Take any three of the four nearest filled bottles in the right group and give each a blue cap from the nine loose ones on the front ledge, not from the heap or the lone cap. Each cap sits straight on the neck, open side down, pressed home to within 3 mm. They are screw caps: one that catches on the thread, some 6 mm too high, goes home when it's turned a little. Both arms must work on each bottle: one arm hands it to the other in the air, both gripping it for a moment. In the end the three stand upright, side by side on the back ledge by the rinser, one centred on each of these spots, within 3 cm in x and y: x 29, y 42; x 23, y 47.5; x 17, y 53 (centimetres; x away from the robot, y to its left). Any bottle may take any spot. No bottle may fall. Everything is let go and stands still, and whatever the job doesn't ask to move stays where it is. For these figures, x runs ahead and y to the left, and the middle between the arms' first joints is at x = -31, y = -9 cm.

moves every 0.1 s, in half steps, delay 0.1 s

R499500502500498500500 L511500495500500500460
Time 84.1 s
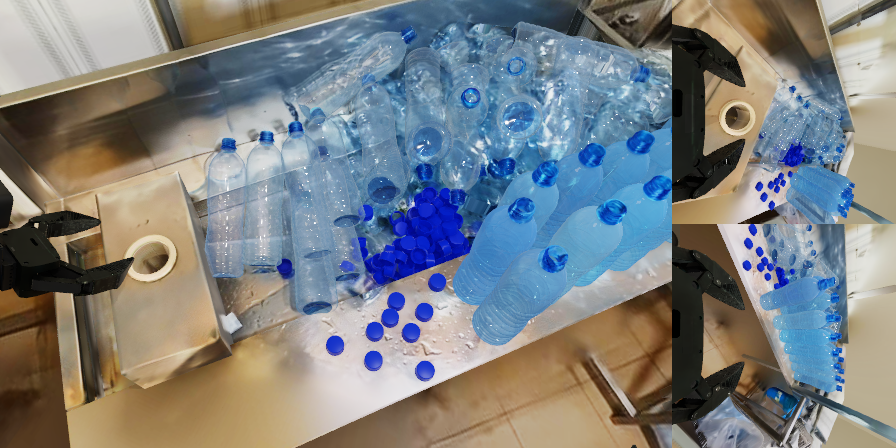C560 R599655267514558580599496485095e541647163 L417662340558560556571496430095e392644226

R497500505500494500500 L522500489502500500460
R497498505500492500500 L529502485502500500460
R501498504500494500500 L527504483500500500473
R499498504500494500500 L527504485500500500488
R497498505502492501500e521492485 L527504485502500500495
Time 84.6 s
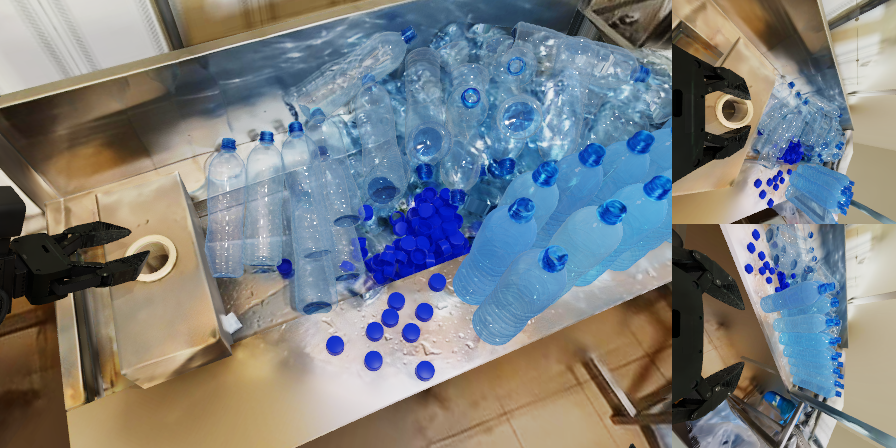C560 R598655268510558581599497490095e543647162 L422662338558559557572497430050e394645223

R499498504502492500500e523490482 L529502483e499496480
R507504496 L522502487e492494483
R500502500498496500500 L519504485
R497502503500494502500 L525502486
R499500504500492500500 L529502485
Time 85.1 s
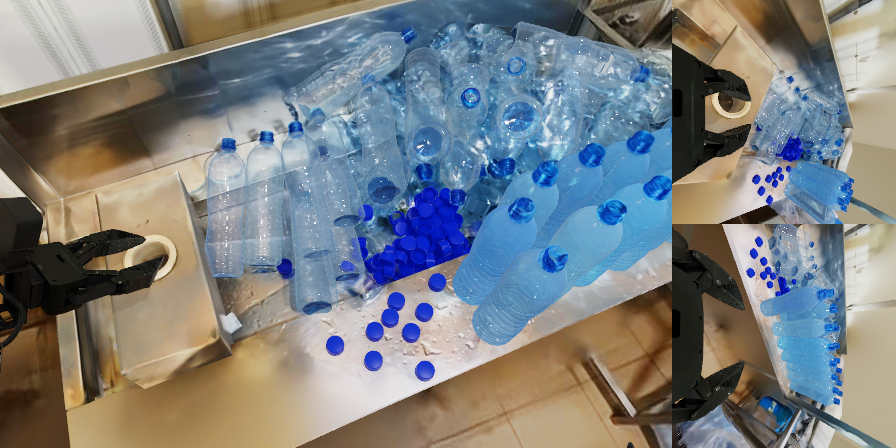C560 R597655269505557582600497496095e546645160 L428662335558558557572497430047e395644219

R499500504500492500500e520492489 L529502485501500498500
R499498506500494500500 L529502485
R502500501500494500500 L527502483e493492479
R499500504500494500500 L527502483e487488478
R501500504500496500500 L519504485
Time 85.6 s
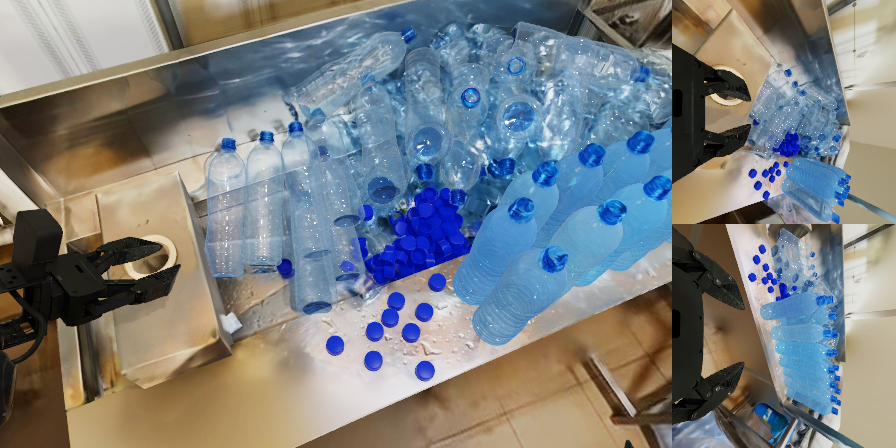C560 R596654270499557582600497502095e550644159 L435662332558557558572497431047e397645216

R497500505502494500500e516492490 L523504486502502500500
R497500505502492501500e518490488 L525502486
R502504500498494500500 L527504483e496492482
R500502502500494500500 L527502485e490490484
R496498507500492500500 L527504483
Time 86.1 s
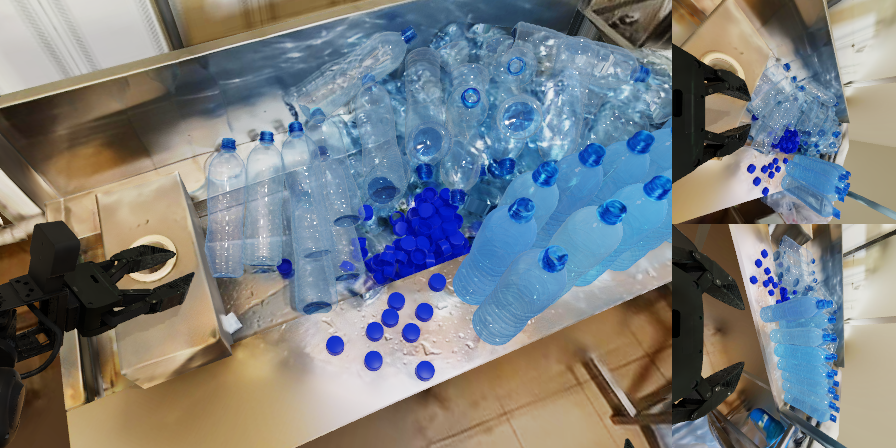C560 R595654272495556583600498508095e553643157 L440662329559556559572498431047e397643212

R497500505500492502500 L529504483502500500500
R497498507502492501500 L529502485
R501500504 L523504486e487490489
R499500504500496500500 L522502489e482486492
R496500507500494500500e517492494 L522504487
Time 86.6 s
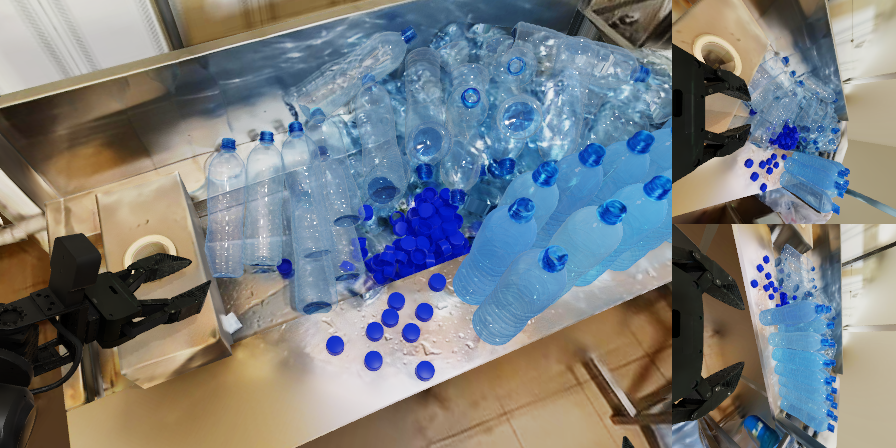C560 R594654273490556583599498514095e555642157 L447663326558555560572498431047e396642209

R496500507502492500500e517492494 L531504484
R497502505502492500500 L531504484502500500500
R497504505500494502500 L529504485e491488486
R497502507500494502500 L529506483e483486490
R496500507502492501500 L527506483
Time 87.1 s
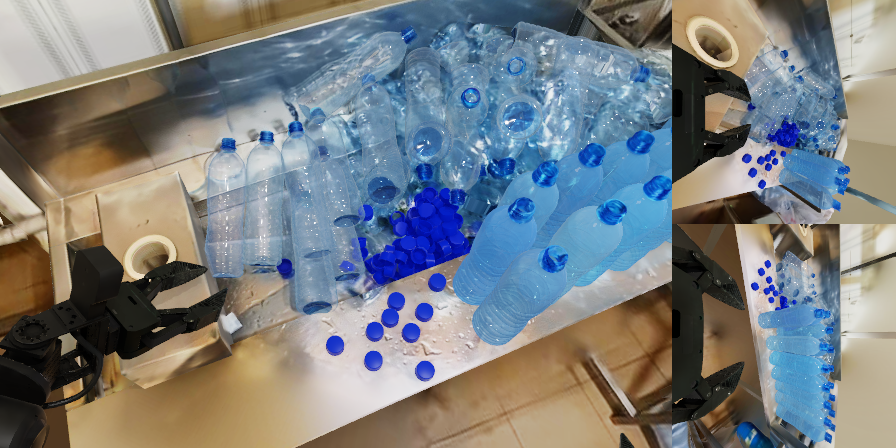C560 R593654275484554582598498520095e558641157 L453664323558555560573499431047e395641206

R495500505500494500500 L523502486
R495502505500494500500 L522502489
R494500510502494501500 L524506490502500500500e486490495
R496502509502494501500 L530508487e482488494
R494500510502492501500 L529510483
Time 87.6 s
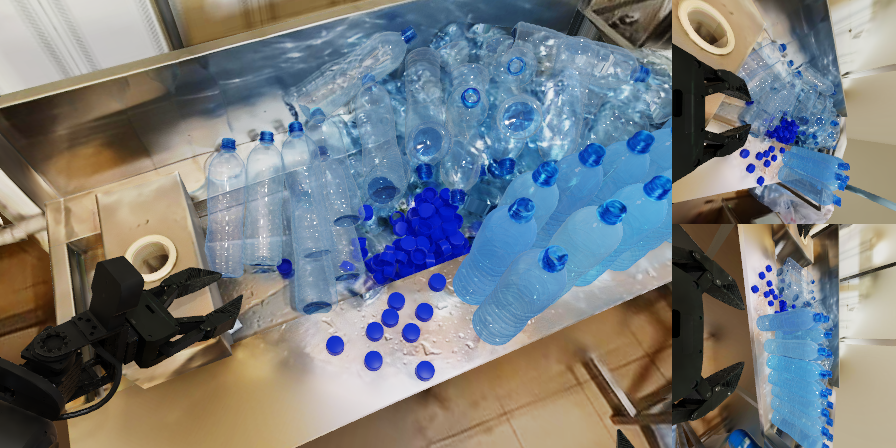C560 R592654276480553582597499525095e560640158 L459664320558554561573499431047e394639205

R494500510502492501500 L529508485
R496502509502494501500 L530506487
R494502508502492501500 L530506487502500500500e486492501
R495500505500494502500 L524502490e482490502
R496502507502496501500 L522508489
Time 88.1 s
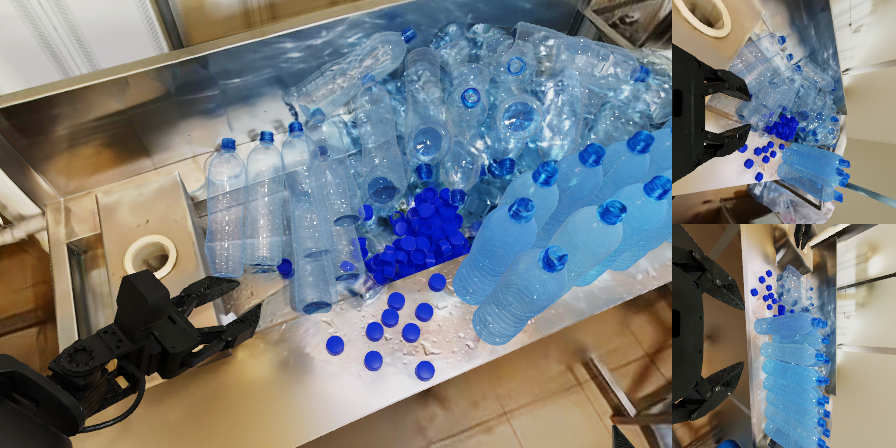C560 R591655278474551582595499531095e561640159 L466666318558553562573500431047e392638205

R494502512502494501500 L524510490
R493504512503492503500 L531510491
R493500512504492501500 L531508491501502498500
R492502510502494501500 L531508491e488496509
R492504510503494503500 L528512489e487496513
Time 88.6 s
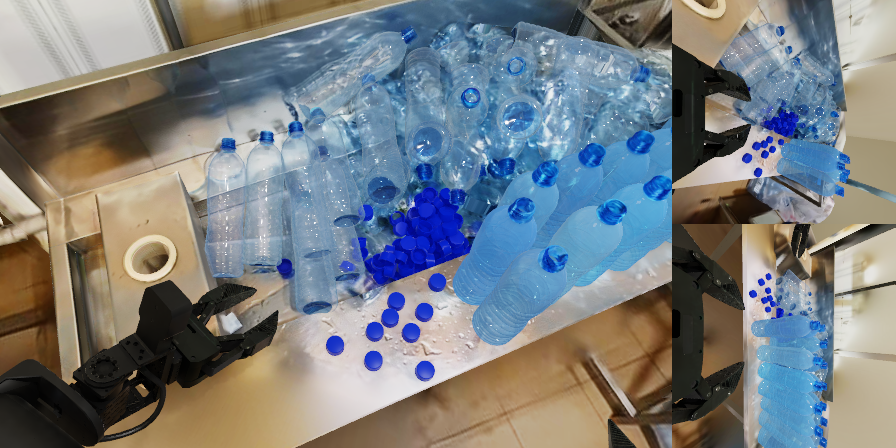C560 R590655281469549581593499536095e563640161 L472667316559552562572500431047e392638206

R493502512505494503500 L528512489
R496502509 L523506493
R492502510502494501500 L521508495
R491504512505494503500 L524512496
R491506514505494503500 L529512493502500500500e497504513
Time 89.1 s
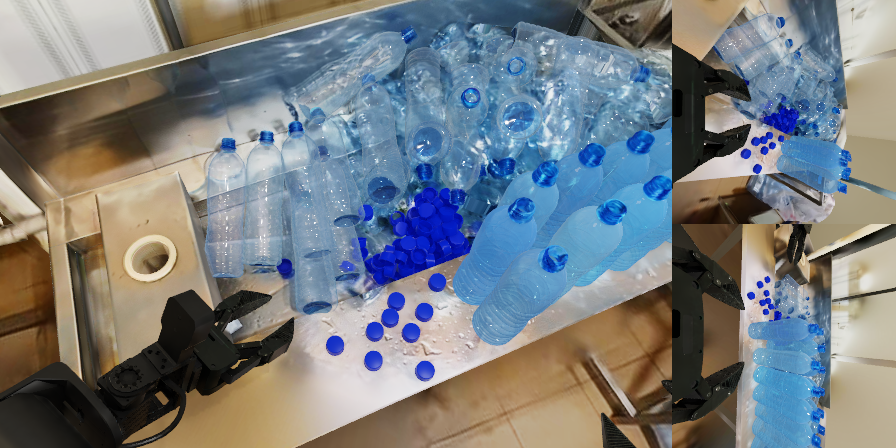C560 R588656283464546581591499540095e564641162 L478670314559552561572500431047e391639208

R491506514505494505500 L529512493e495502514
R492504516505494505500 L531514491
R492506516505496503500 L530512495
R489504515505496503500 L530512495
R493504512505496503500 L522510497
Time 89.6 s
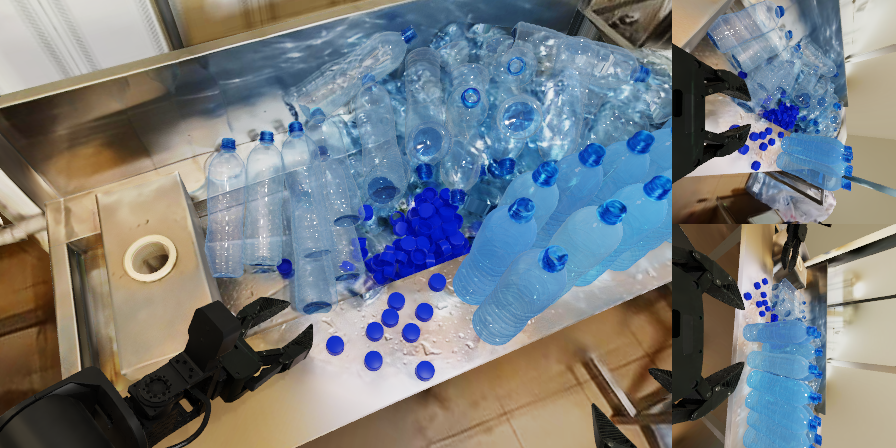C560 R586657287459542581589500545095e564642165 L485673312559552562572501431047e392640210

R493504512505496503500 L524510496
R489506515505498505500 L524510498501498498500
R488508517507498504500 L530514495e503506512
R488508519507498504500 L527516494e501506514
R490508519507498504500 L527516494
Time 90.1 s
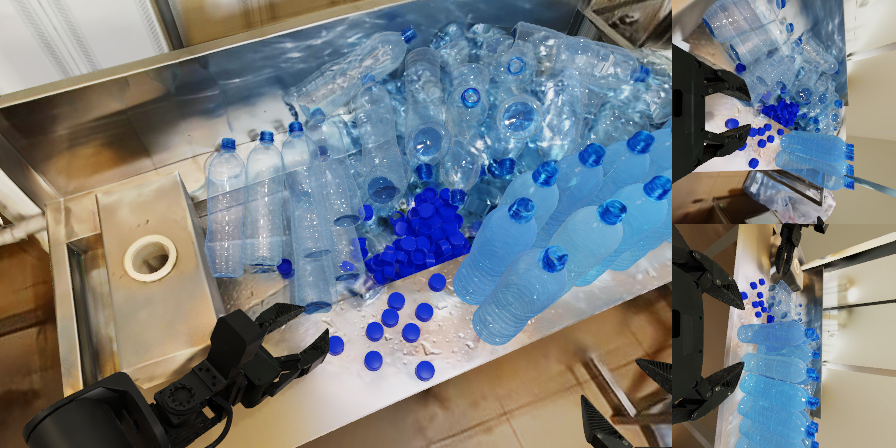C560 R584658290456537582588500547095e562643167 L491676312559551563573500432047e394642212

R490506519507498504500 L528514496
R490508517507498504500 L528514496
R493506514505498505500 L522508497
R493506514505498505500 L514516499
R490506517507498504500 L510522500
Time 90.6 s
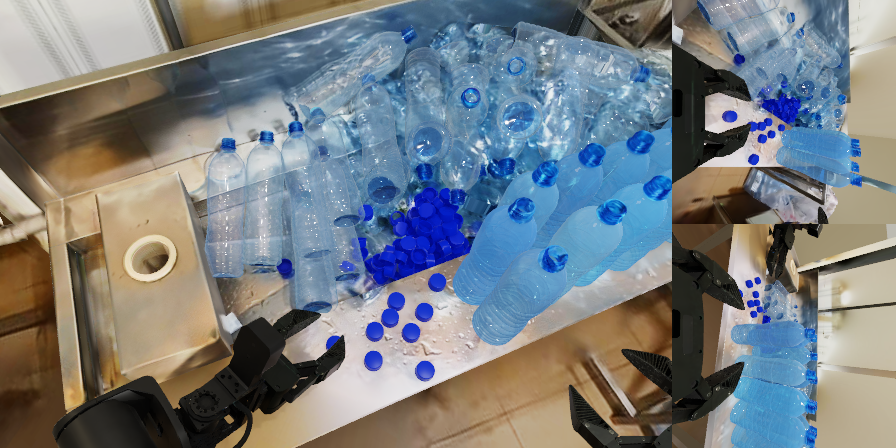C560 R582660294454531583587500549095e561645170 L496679310559551562573500431047e396644214

R486508518507498504500 L510530498
R488508517507498504500e504500507 L510528498e496500509
R490506517505498505500e508498506 L510528500e494500512
R493510512503496503500 L508524500
R493504514505498503500 L508522498
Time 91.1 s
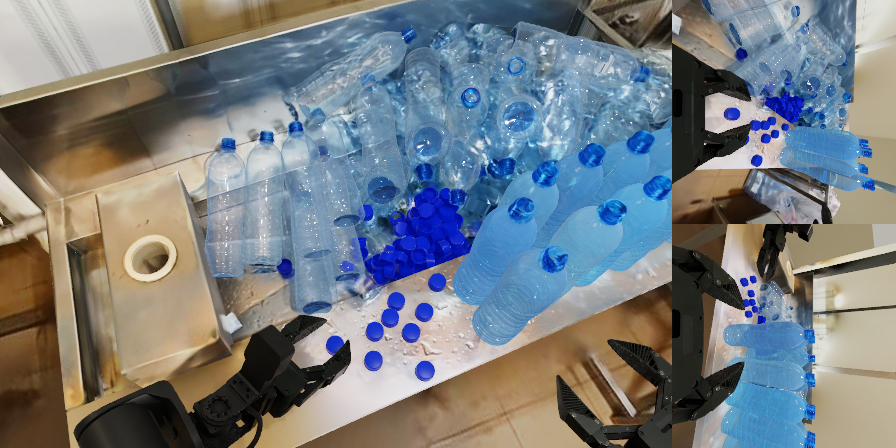C560 R579662298451524584586500551095e560646173 L498686310559551563573500431047e396644215

R495504514505498503500 L506520499
R494504512505498503500 L506516499
R492504510505498503500 L504508501
R490504511505498505500e507498503
R491504512505498505500e509496502
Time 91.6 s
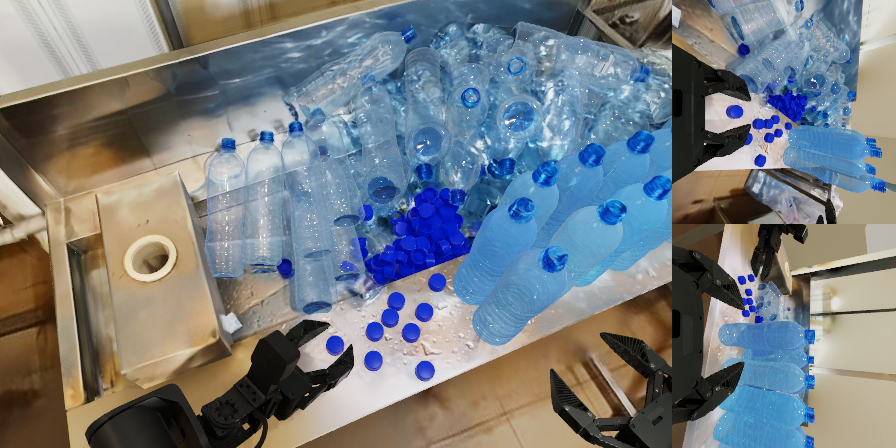C560 R578663301449519584585500552095e560646176 L499690310559551562573500431047e397644215

R496508509 Le492498508
R496504509502500501500 Le490498509
R496502509503500503500
R494504510503500503500
R494504510505498503500
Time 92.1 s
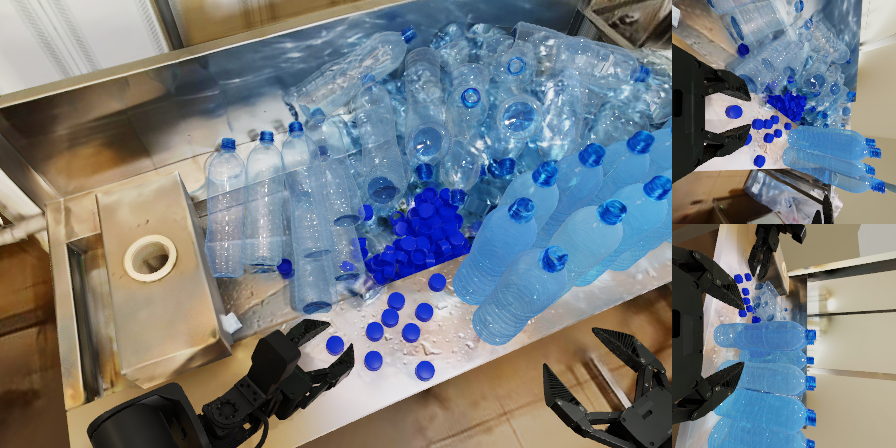C560 R576664303448516584585500553095e561646177 L500689310559551563573500431047e396644217

R494504510e510498506
R494504510503498503500e511496504
R496504507
R496504509502500501500
R496502509504500501500
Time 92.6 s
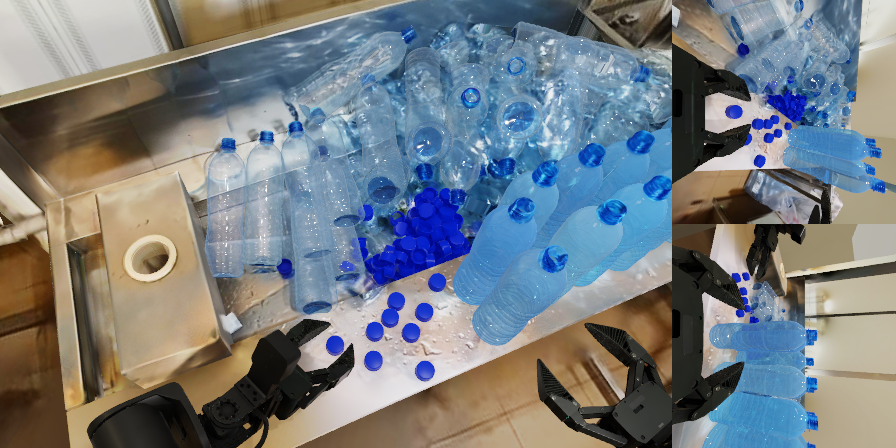C560 R575665305447513584584500554095e562646179 L500689310559551563573500431047e396644217

R496504509505498503500
R496504507
R497500505
Re507496494
Re507496494
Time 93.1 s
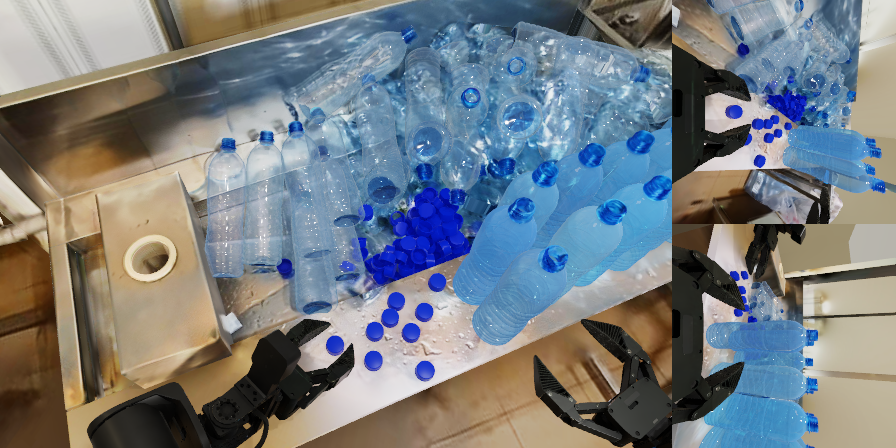C560 R574665306446510583584500555095e562647181 L500689310559551563573500431047e396644217

hold
hold
hold
hold
Re523488486
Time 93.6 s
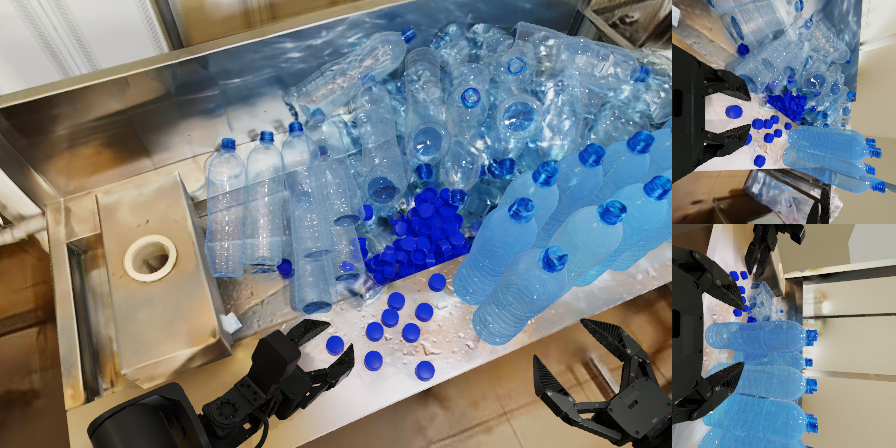C560 R574665306446510583584500555095e564646180 L500689310559551563573500431047e396644217

Re547474475
R501506496e560464474
R499508494e560460478
R499508496e561458482
R497510497e561454488
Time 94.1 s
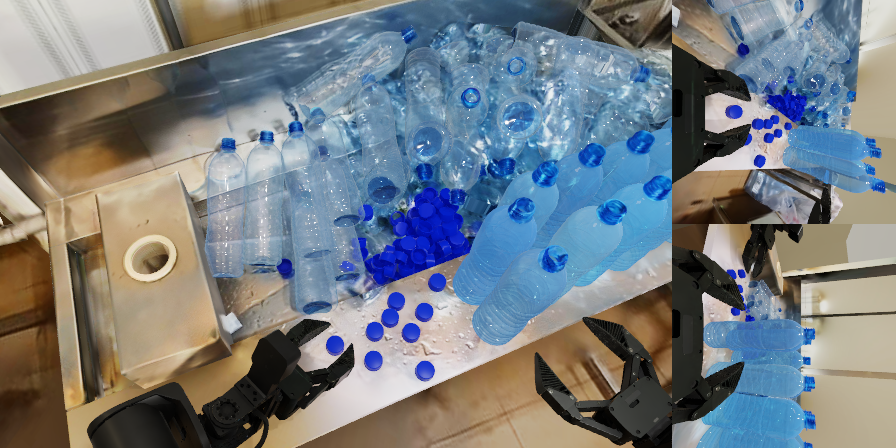C560 R575664307446509584584500554095e575639176 L500689310559551563573500431047e396644217

R500506498e558452495
R499504496e558450501
Re555448506
R500504498e552446512
Re552446519
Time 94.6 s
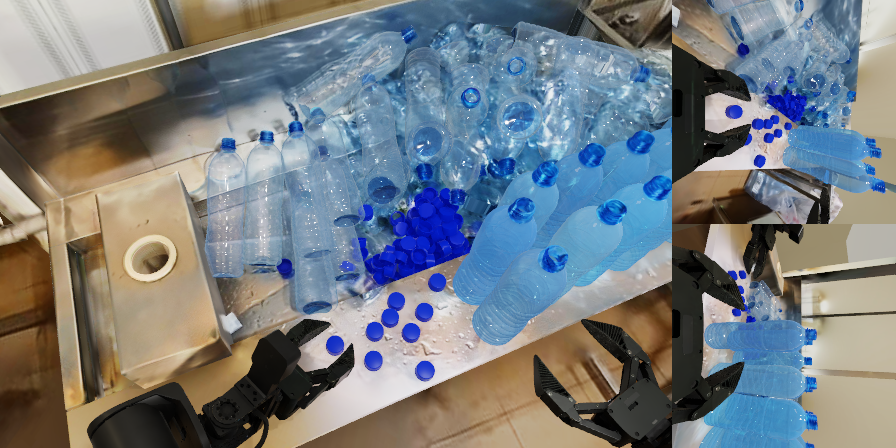C560 R574665306446509584584501554095e588627176 L500689310559551563573500431047e396644217

Re549444525
Re544444531
Re539444536
Re528458530
R501496504
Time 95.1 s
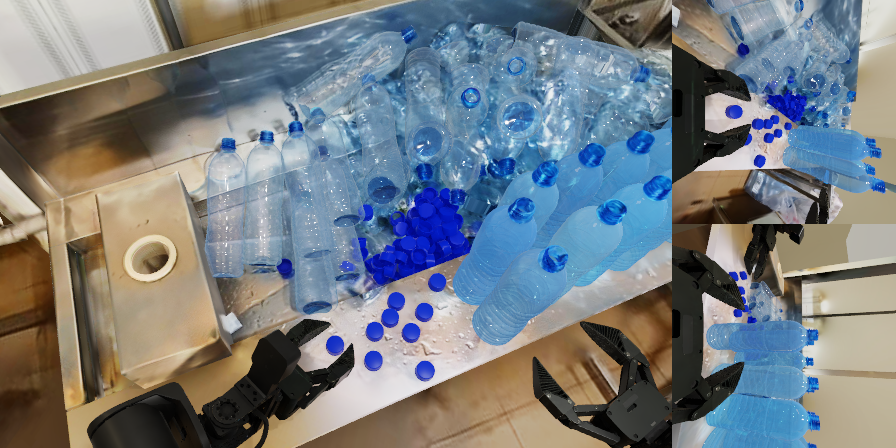C560 R574666306446510584584501554095e599615182 L500689310559551563573500431047e396644217

R501494506
R501496504
hold
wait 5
R492500510 L498508499
R484500520 L498516499
